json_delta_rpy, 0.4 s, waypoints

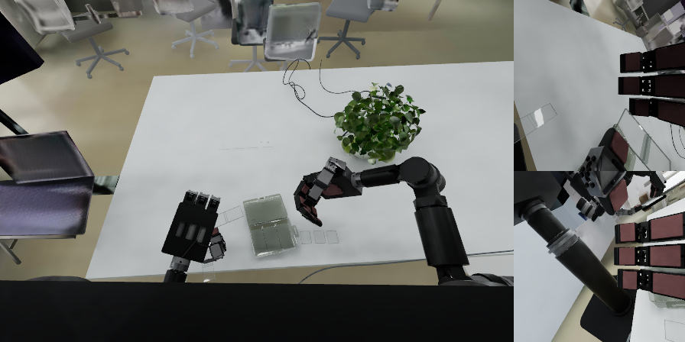R 439 -125 259, -6 99 14, -25 12 -96, 30, tips -23 93 159, -36 120 149, -40 142 127, -37 163 103. L 419 163 210, 45 -75 -49, -87 -49 -5, 34, tips -23 -99 156, -23 -145 160, -38 -150 124, -39 -169 98. Base. Camera 110 -2 933, 57 3 -82, 1 -100 -2

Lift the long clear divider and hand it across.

{"right": {"position": {"x": 0.7, "y": 14.1, "z": 0.2}, "thumb": {"thumb_x": -0.1, "thumb_y": 0.0, "thumb_z": 0.0}, "index": {"index_x": -0.1, "index_y": -0.1, "index_z": -0.1}, "middle": {"middle_x": -0.1, "middle_y": -0.2, "middle_z": -0.2}, "ring": {"ring_x": -0.2, "ring_y": -0.6, "ring_z": -0.5}}, "left": {"position": {"x": 15.2, "y": -113.8, "z": 16.8}, "rotation": {"roll": -4.9, "pitch": -5.3, "yaw": -25.9}, "grip": 0.27, "thumb": {"thumb_x": -0.2, "thumb_y": 0.0, "thumb_z": -0.2}, "index": {"index_x": 0.4, "index_y": -0.6, "index_z": 0.5}, "middle": {"middle_x": 0.4, "middle_y": -0.3, "middle_z": 0.2}, "ring": {"ring_x": -0.1, "ring_y": 0.1, "ring_z": 0.0}}}
